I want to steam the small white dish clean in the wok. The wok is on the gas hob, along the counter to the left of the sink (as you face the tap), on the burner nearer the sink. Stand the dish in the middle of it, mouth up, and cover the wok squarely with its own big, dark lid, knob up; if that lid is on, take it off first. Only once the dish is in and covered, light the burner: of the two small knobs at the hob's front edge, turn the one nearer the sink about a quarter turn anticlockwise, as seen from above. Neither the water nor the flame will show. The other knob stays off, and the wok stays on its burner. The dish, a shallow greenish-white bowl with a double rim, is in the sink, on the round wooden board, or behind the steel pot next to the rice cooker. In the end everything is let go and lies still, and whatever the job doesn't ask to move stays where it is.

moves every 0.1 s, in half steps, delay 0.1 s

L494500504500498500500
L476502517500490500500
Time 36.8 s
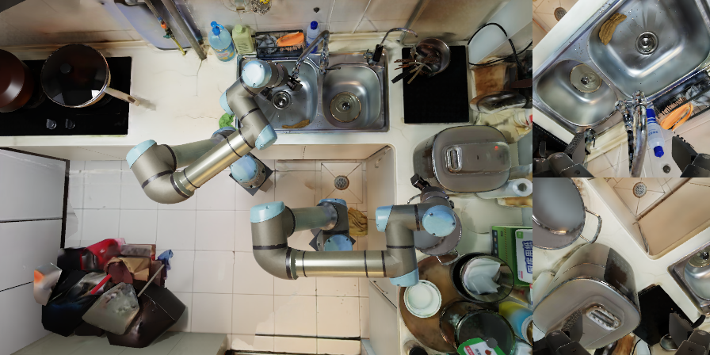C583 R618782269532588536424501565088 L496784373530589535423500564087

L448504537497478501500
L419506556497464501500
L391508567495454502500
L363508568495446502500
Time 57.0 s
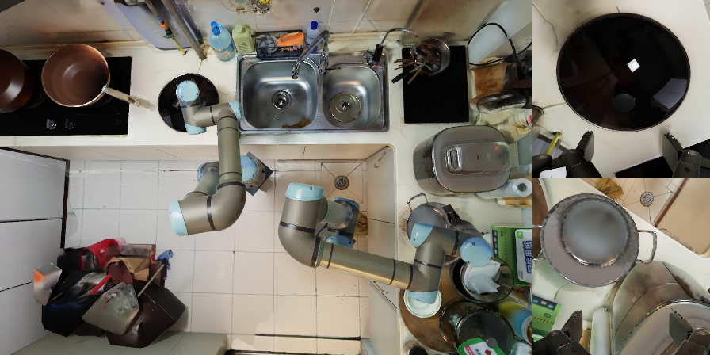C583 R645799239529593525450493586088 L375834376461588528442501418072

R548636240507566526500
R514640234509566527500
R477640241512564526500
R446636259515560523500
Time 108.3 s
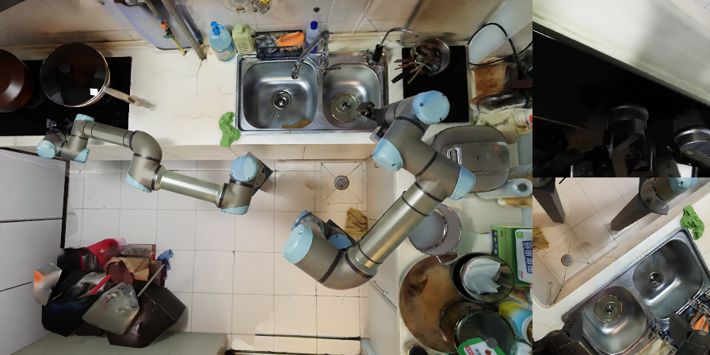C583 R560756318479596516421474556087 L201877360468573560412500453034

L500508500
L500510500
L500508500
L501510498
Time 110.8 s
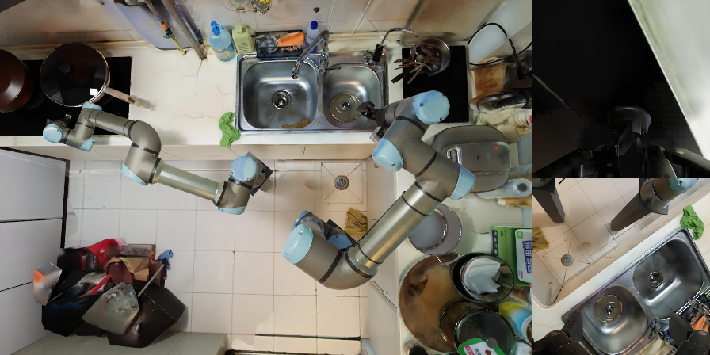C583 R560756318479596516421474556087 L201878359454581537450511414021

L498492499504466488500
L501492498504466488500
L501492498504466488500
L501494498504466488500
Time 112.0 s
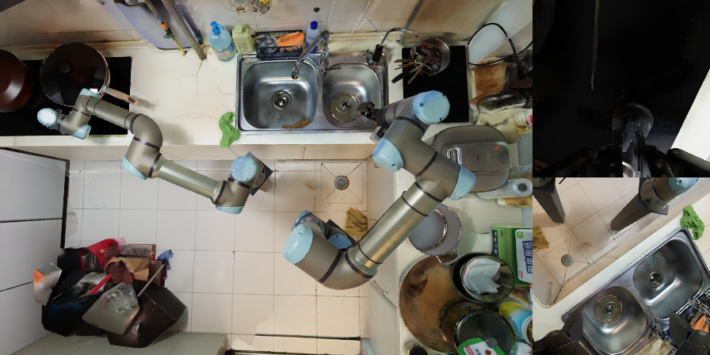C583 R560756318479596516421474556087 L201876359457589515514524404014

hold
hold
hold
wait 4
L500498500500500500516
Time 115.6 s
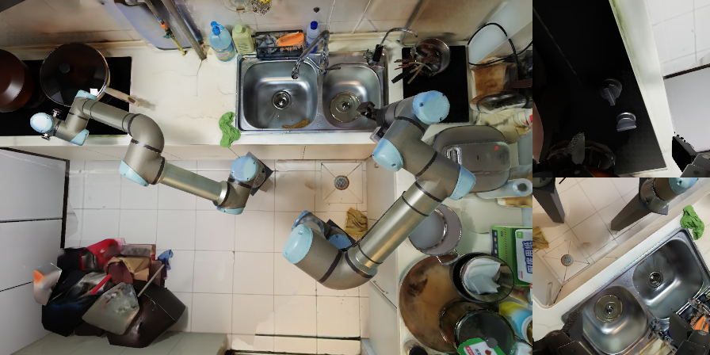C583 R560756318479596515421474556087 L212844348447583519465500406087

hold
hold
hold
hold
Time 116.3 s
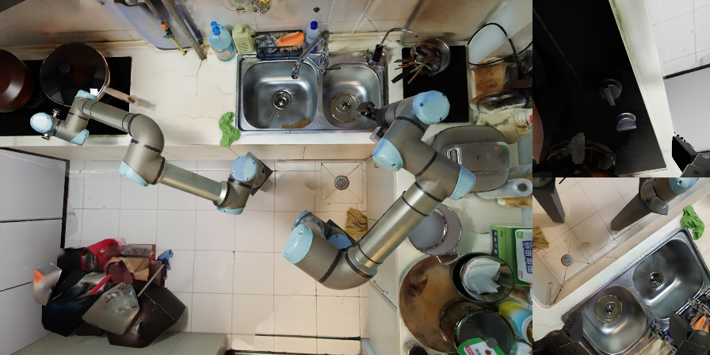C583 R560756318479596515421474556087 L212844348447583519465500406087

done
